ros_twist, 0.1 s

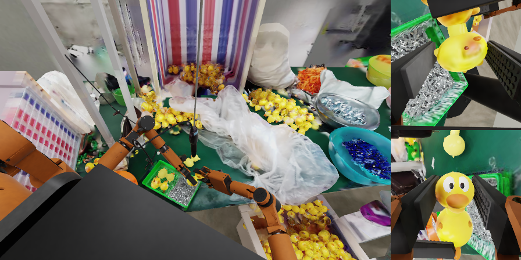R 422 209 95, 20 79 -59, -14 -57 -81, 37. L 378 219 100, -6 -71 -70, -39 -63 67, 55. Base. Head 29 48. Camera 49 29 865, 59 31 -75, 48 -88 1

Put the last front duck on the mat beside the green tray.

right_twist: {linear: {x: 0.000, y: 0.000, z: 0.000}, angular: {x: 0.00, y: 0.00, z: 0.00}}
right_gripper: {position: 0.000}
left_twist: {linear: {x: -0.012, y: 0.002, z: 0.018}, angular: {x: -0.02, y: 0.00, z: -0.07}}
left_gripper: {position: 0.073}
cmd_vel: {linear: {x: 0.000, y: 0.000}, angular: {z: 0.00}}
head: {pan: 0.00, tilt: 0.00}
